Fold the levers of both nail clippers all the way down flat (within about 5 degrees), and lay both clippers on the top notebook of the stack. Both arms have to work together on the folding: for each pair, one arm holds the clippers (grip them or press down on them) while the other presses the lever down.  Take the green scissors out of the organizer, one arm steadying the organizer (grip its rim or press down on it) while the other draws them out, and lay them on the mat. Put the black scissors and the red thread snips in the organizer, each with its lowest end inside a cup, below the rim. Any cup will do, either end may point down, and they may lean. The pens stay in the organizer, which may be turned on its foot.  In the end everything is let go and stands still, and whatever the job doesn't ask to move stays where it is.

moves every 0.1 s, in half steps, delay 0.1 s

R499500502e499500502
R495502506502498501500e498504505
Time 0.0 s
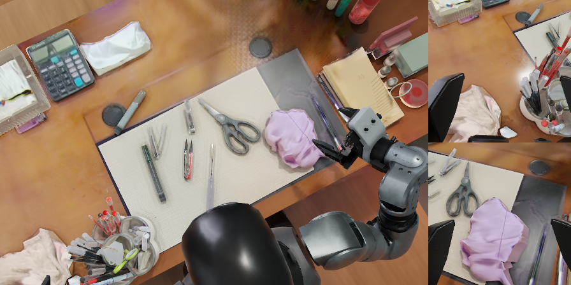C579 R555691298437557554567505574082e583688242 L417673226502557582600498500082e455662173

R490506513502494501500e493508510
R485512519504490500500e489512515
R480516528507488499500e486516522
R472522533507484499500e481520527
R461526537508480497500e476520533
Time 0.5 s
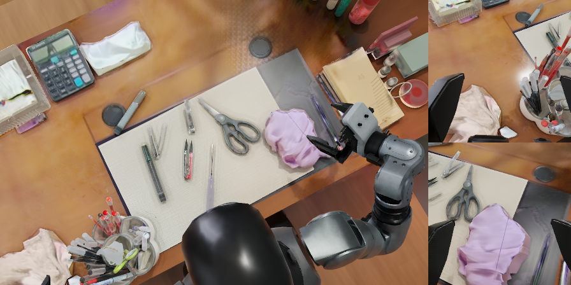C579 R551693301433554551562504578082e580691245 L417673226502557582600498500082e455662173

R450532537507476494500e474520537
R440536536509472491500e468520540
R426542537511466485500e464520545
R414544533515460482500e459518547
R402548526517452477500e455516550
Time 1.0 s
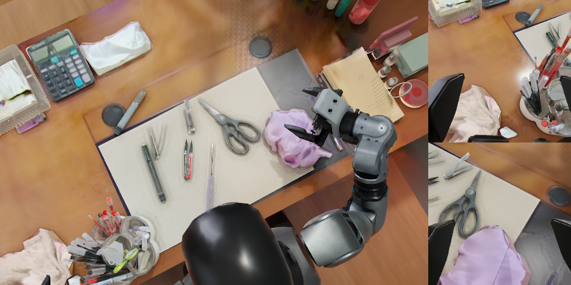C579 R539699310426554540545496589082e574695254 L417673226502557582600498500082e455662173

R391548516520446472500e450512552
R382548508524440467500e447506553
R378548497528436462500e445502552
R379548486532432460500e444498551
R380546478538428456500e440494550
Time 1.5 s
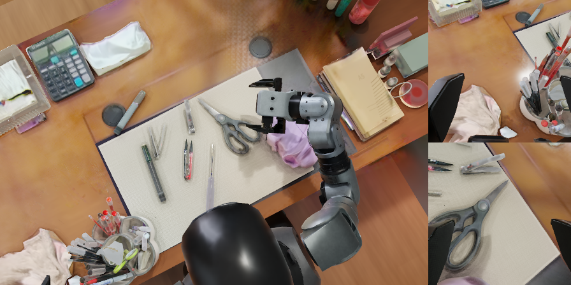C579 R514709313426565518502476597082e563697265 L417673226502557582600498500082e455662173

R388544471544424452500e439488547
R397542466547420449500e440484545
R411542464550420448500e440480541
R425540468553422447500e441476537
R440538473555424446500e446474532
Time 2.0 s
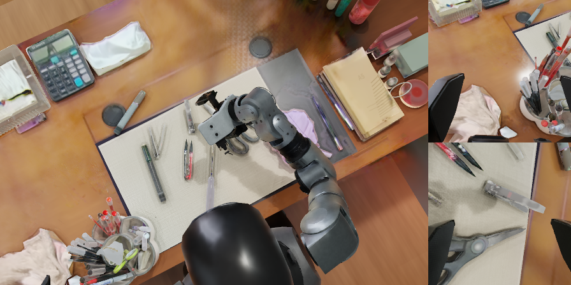C579 R492718307447585505441459569082e550694275 L417673226502557582600498500082e455662173

R454532481555426446500e447472529
R466528489555430448500e450472523
R477522498553436452500e456472519
R484514506549442454500e459472517
R488506512545450459500e465474515
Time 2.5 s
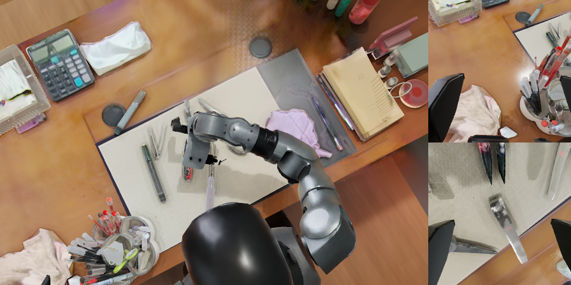C579 R484726304477595520404474513082e539689280 L417673226502557582600498500082e455662173

R489500515541458464500e468476512
R493496516536466470500e474480508
R493492515527474479500e481484507
R492490512518484489500e487488505
R490488508511490496500e492492503
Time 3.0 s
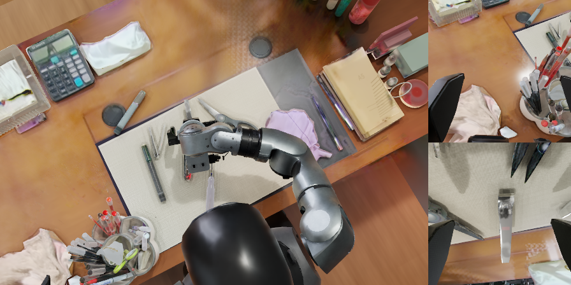C579 R484728306492592537401498484082e534686282 L417673226502557582600498500082e455662173

R489486506506496501500
R487484505505496504500
R485482504505498504500
R487484505505498504500
R489486504
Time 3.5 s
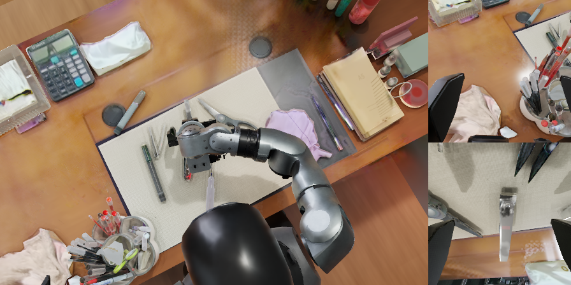C579 R484728306493591540402501480082e534685282 L417673226502557582600498500082e455662173

R494492504
R495494502
R497496501
hold
hold
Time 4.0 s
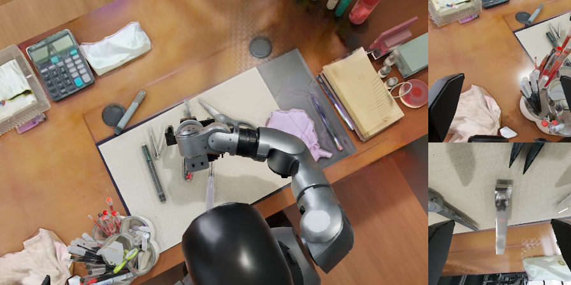C579 R483726307492591541402500480082e533685282 L417673226502557582600498500082e455662173

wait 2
R498512504500502500460
R498524508500502500460
R501532512500504500466
R504536511501502498485
R504528506499502497494
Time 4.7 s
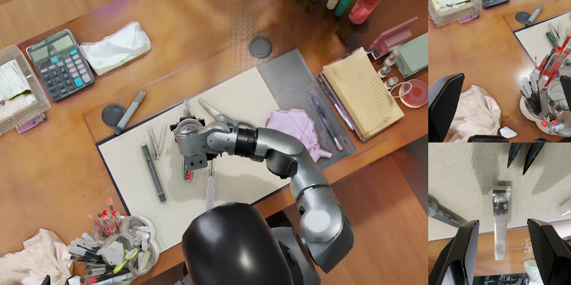C579 R482729308492590542402499482038e532685282 L417673226502557582600498500082e455662173

R505532504
R505536504
R503536503
R505524502501502498466
R507516499499502497466
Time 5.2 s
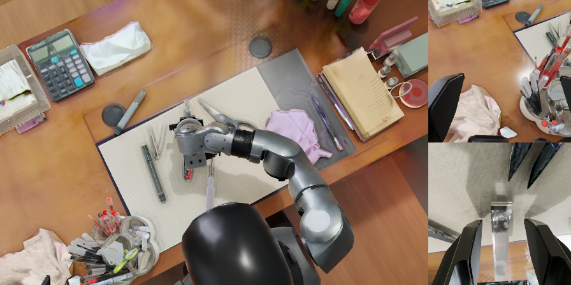C579 R482734310492590542402499482028e531686281 L417673226502557582600498500082e455662173

R508512497499500497480e503496503
R507512494499500497488e503496503
R509512495497500497488
R509512495497500497488
R509498491497496497490
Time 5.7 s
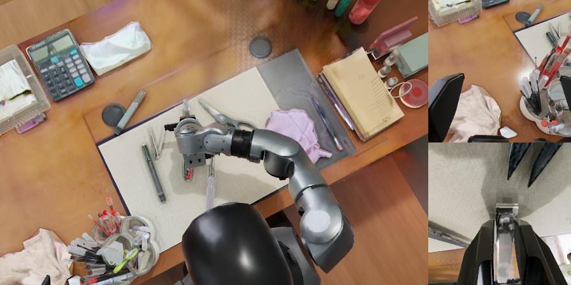C579 R482735310492590543401499483013e531685281 L417673226502557582600498500082e455662173

R509486491497494497490
R507474490497492497490
R501464494499492502490
R497464497500494504490
R495462496502488505490
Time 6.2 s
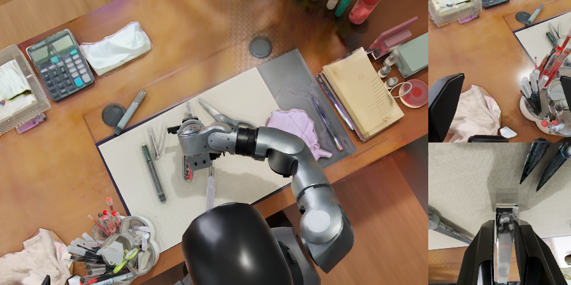C579 R484732308492591541402502478013e533684283 L417673226502557582600498500082e455662173

R497462492503484503490
R500458491503480503490
R495466491500484504490e513472519
R496466489500482504490e515468520
R500470485501480503490
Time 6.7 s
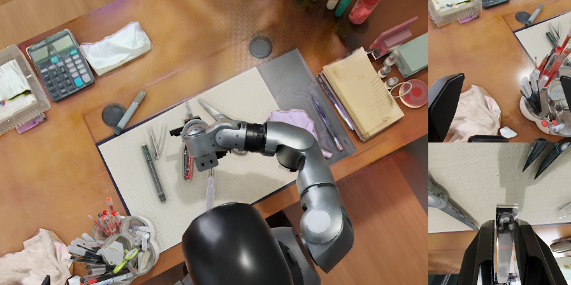C579 R485726307487591540406501467013e537681285 L417673226502557582600498500082e455662173

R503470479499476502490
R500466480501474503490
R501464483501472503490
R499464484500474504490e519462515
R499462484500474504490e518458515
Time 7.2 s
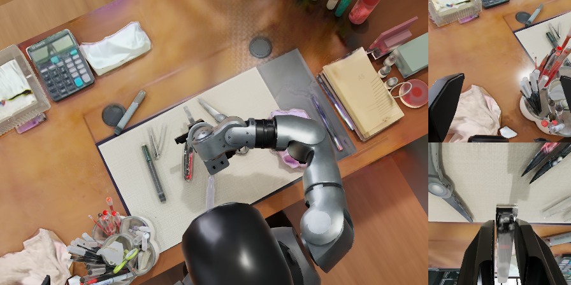C579 R486721303480591537413501451013e542677288 L417673226502557582600498500082e455662173

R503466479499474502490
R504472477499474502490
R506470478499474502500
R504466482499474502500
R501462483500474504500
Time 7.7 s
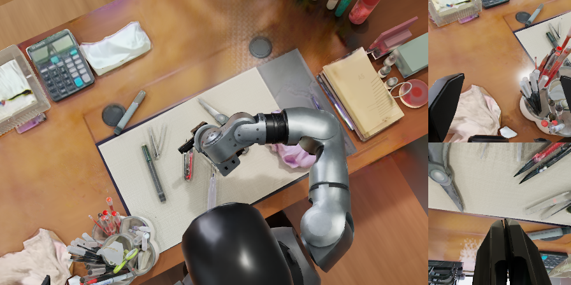C579 R488715298474591532425501434000e545671290 L417673226502557582600498500082e455662173

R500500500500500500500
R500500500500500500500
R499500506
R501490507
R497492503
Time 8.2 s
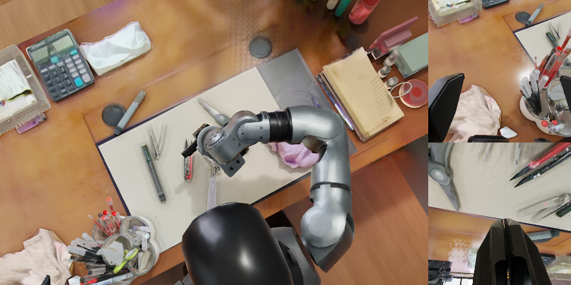C579 R489714297472592529429501430000e546669290 L417673226502557582600498500082e455662173

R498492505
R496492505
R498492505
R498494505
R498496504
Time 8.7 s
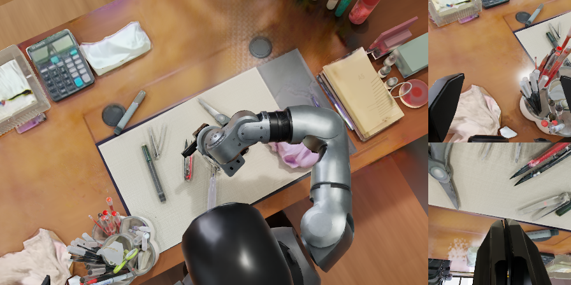C579 R489714297472591530429501430000e546669290 L417673226502557582600498500082e455662173

R497496501
hold
hold
hold
hold
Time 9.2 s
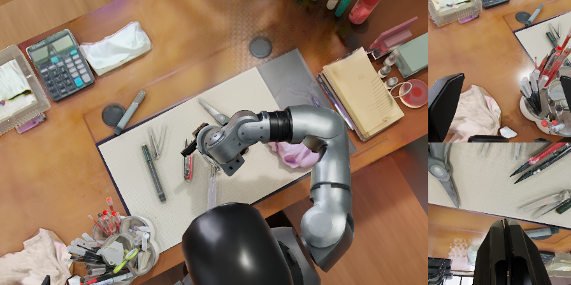C579 R488713297472591530429501430000e546669290 L417673226502557582600498500082e455662173

R505526485489504491500e490510498
R514570449466510473500e468532492
R521588435459512464500e461540489
R521564455470508473500e477528492
R516528483489504486500
R511512496496500494500
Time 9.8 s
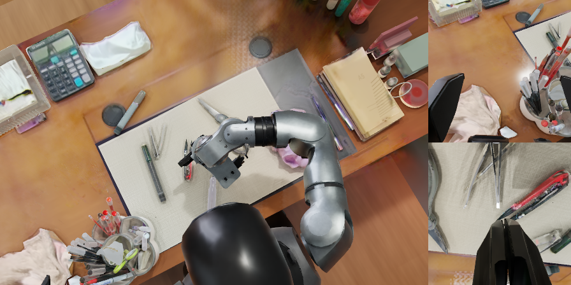C579 R490723289486598514425499434000e541674289 L417673226502557582600498500082e455662173

R507508494
R507508494
R505506494
R502506495
R502502496
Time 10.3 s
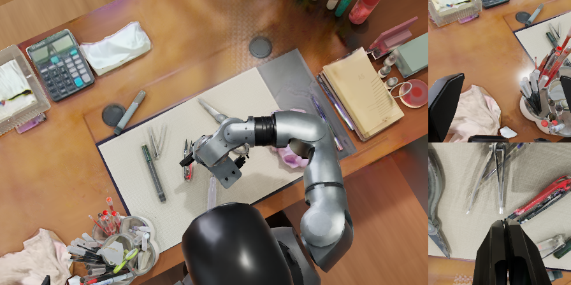C579 R491724289488598513425499434000e541674289 L417673226502557582600498500082e455662173

hold
hold
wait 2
R502510501500500500514
R502522501500498500509
R502528505502498501513
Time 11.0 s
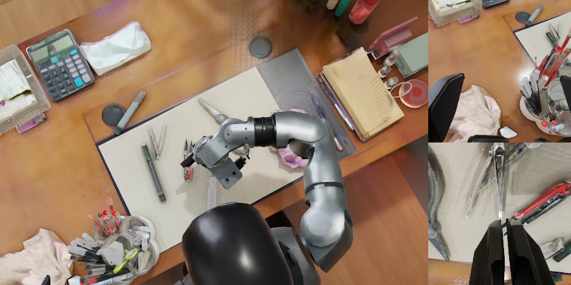C579 R491725288488599512425499434006e541674289 L417673226502557582600498500082e455662173

R501530507504498502507
R499528506502500501505
R498528504e496500500
R498528504e494500499
R499530506
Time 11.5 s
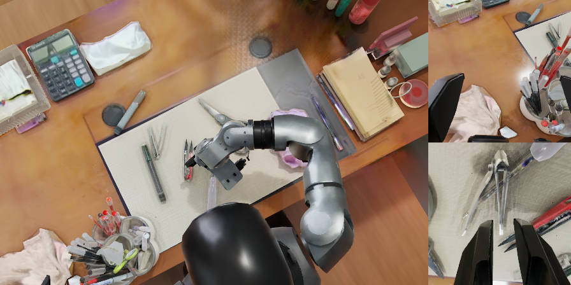C579 R492732288488599511426498433016e541677288 L417673226502557582600498500082e455662173

R498518508504500500484
R499508506504500502484
R498502504502500501494
R499502502502500501494
R501502503502500501494
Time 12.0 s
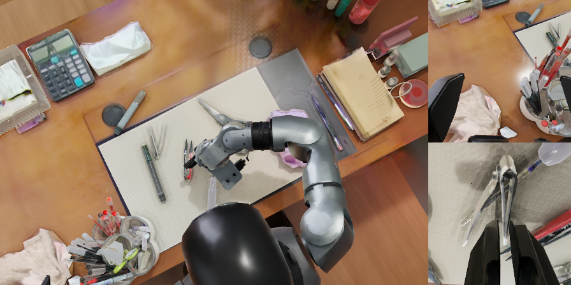C579 R492735288488599512426499433007e541677288 L417673226502557582600498500082e455662173

R497490507502496501494
R495480511502494501494
R493470515502490501494
R492466514501492503494
R491474511501494503494
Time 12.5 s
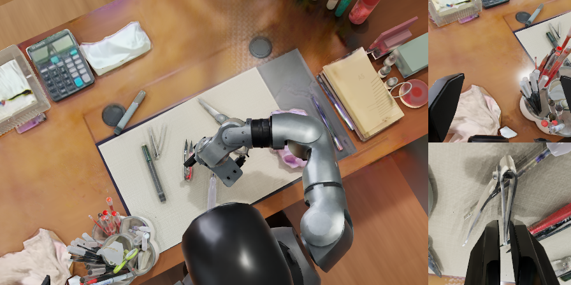C579 R491732290487598513429500430007e540675289 L417673226502557582600498500082e455662173

R486480516500490504494
R481484522502484505494
R477482531504480506494
R484488526505484504494
R484492526505484504494
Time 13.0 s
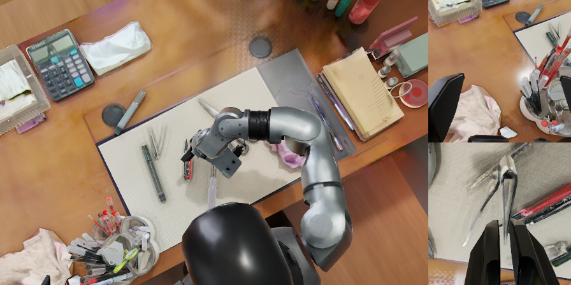C579 R488729293483598511436498423007e538671290 L417673226502557582600498500082e455662173

R481494527504482506494
R478494534506478507494
R481496531506480505494
R483496532507480503494
R481496533505480502494
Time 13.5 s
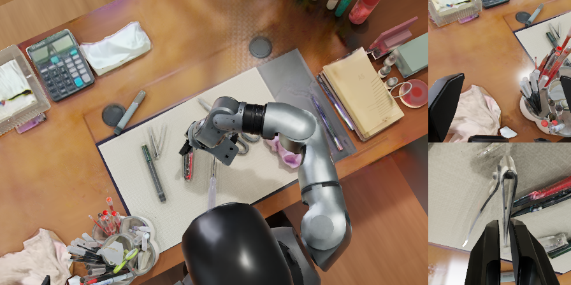C579 R485729298477597510448497415007e535669290 L417673226502557582600498500082e455662173

R482496536506478505494
R485496533507482503494
R485498533507482503494
R482500536506480505494
R482502534506482505494
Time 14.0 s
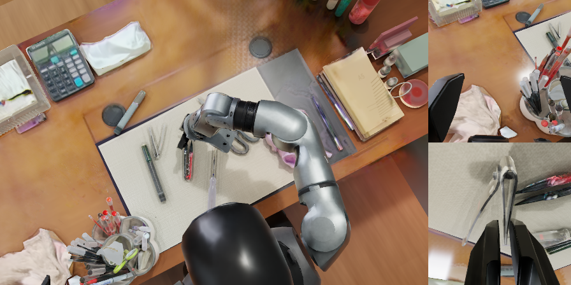C579 R481729302473596507462496408007e531667289 L417673226502557582600498500082e455662173

R487510534507486503494
R488514527507488503494
R491510524508492502494
R495510520506496501494
R499514513
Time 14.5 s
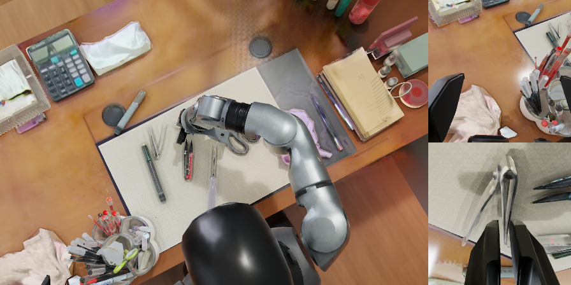C579 R478733306470595506471497404007e527667288 L417673226502557582600498500082e455662173

R499516511
R499514511e490496498
R499508511504500500514e492492498
R505508504503502499510
R507506503501502498507
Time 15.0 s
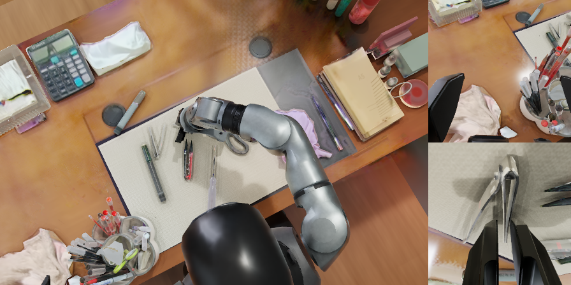C579 R477735307468595507472498404009e526667287 L417673226502557582600498500082e455662173

R507506499
R508506502
R507506499
R507496499
R507484499
R506472501
R501460507
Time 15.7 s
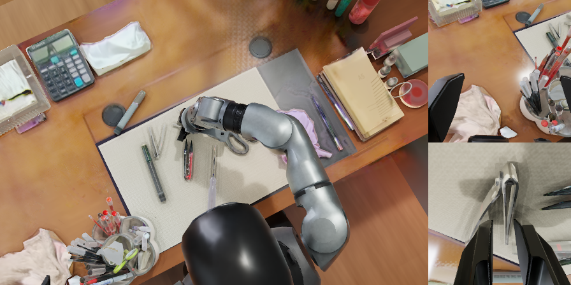C579 R478734307470595507471498404016e526666288 L417673226502557582600498500082e455662173

R497456507
R496468505
R496480505
R497488507
R496488509
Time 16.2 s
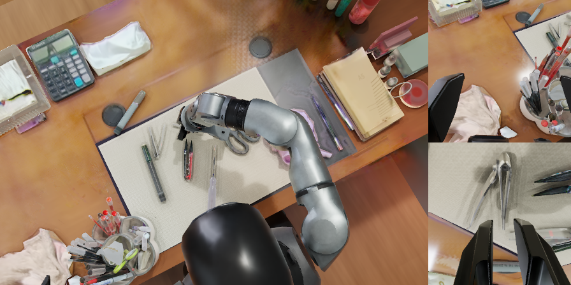C579 R479730306470595506472498404016e527663289 L417673226502557582600498500082e455662173

R495488511
R495488511
R497492507
R500496504
hold
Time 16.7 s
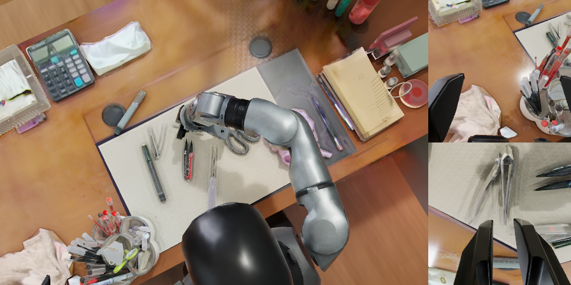C579 R478729307470595507472498404016e527663289 L417673226502557582600498500082e455662173

hold
hold
hold
R501500498496504500500 L503496512505504498486
R503498499492510503500 L505492522511506496486
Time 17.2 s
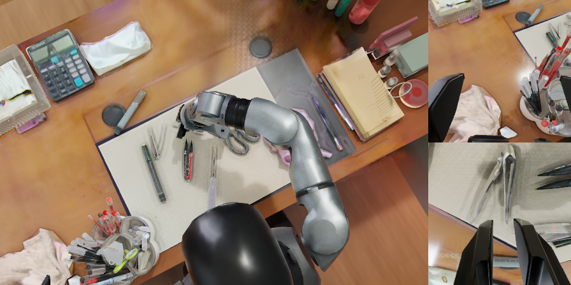C579 R478728307470595507471498404016e527663289 L417673226502557582600498500079e455662173

R504498500490514502500 L507490532514510493492
R503500497488514503500 L509490533515510491500
R508504497488514501500 L507492532515510491500
R507506494488514503505 L508490530515510491485e492494507
R507506494488514503505 L509490533515510491485e492492507
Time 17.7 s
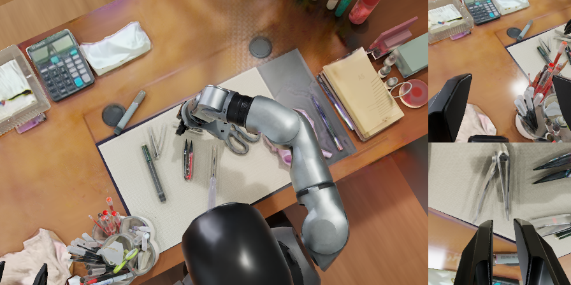C579 R478727307468595504463491407017e528663289 L418671232509549587600494493065e452663175

R506504496488516503500 L510488535517510492492
R506502496488516503500 L509486537519510493500
R509504495487516500500 L509488533515510491500
R508504497487514500500 L509488533515510491486
R508504497487514500500 L509488533515510491486
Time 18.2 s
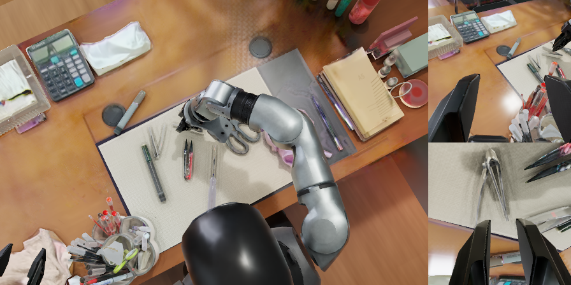C579 R479727307466594501455484412020e529663289 L419669239516539591599491486054e450663177

R506506492486514502500 L509488533517510492491
R506506492486516502500 L509488533517510492500
R507504494488516503500 L507490532514510493500
R506502496488514503506 L509490533514512493486
R507502494488514503506 L509488533514512493486
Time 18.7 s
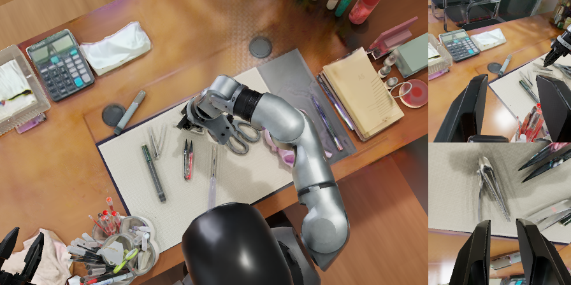C579 R480727307464593496445476420021e530664289 L421667246525527593597488478037e447665180

R507504494488514503500 L509486533517510492491
R507504494486516502500 L508486535517510492500
R505504494488514503500 L509488533515510491500
R507504494488514503500 L509488533515510491486
R506504492486514502500 L509488533515510491486
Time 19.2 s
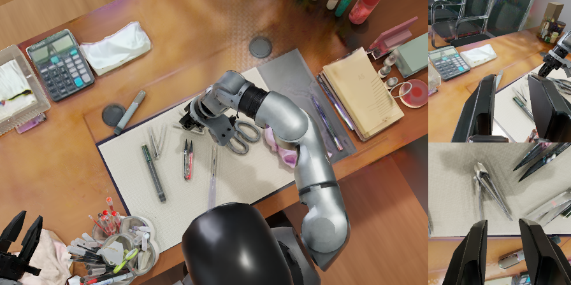C579 R481726307461592494438469428026e532665290 L422665253533516593594486469023e444665184

R505502494486516502500 L509486533517510492492
R505502494486516502500 L509486533517512492500
R503502493486514502500 L508488530516510494500
R505502494485516504505 L510492531511510494487
R507504494485516504505 L512494532508512493487
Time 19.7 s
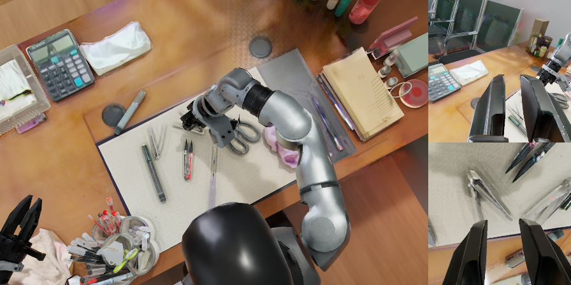C579 R482726306459591490432462437026e533666290 L424663259539505592591485462013e441665188

R506502492484518506500 L514494533508512493500
R505500494485518504500 L513494530508512493500
R505500494483518503500 L514502526501512494500
R502500492482518505500 L518508528493512497500
R505502494482520505500 L519514526490512498500
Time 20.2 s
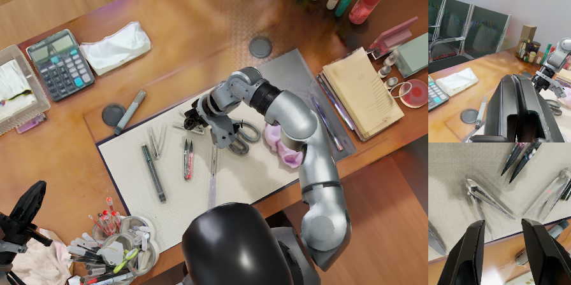C579 R483726306455588487425455451030e536667290 L427663267548501588587483453000e439662193

R503502493485516504500 L515508520492510498500
R502498495485516504505 L512512517489510499500
R503498493484518506505 L515516516485510500500
R506500492482520505500 L517518516482510501500e494488523
R504500495484518506500 L514520513483508499500e492514518
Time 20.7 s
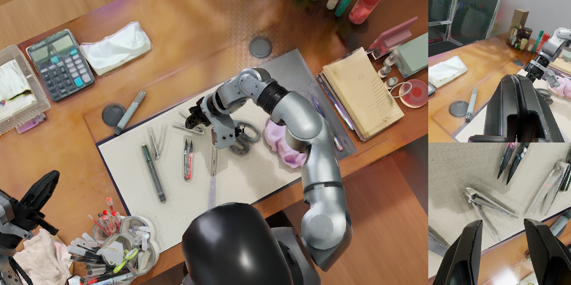C579 R485726306451586485421449467034e539669290 L431666271555509583582479447000e437656199

R499498493484516506500 L512534512476508500500
R502500495484518506500 L510554511464508501500
R504498495482520505500 L512546512468510503500
R502498495484518506500 L511542509471508502500
R501498494484518506506 L511536509472508503500
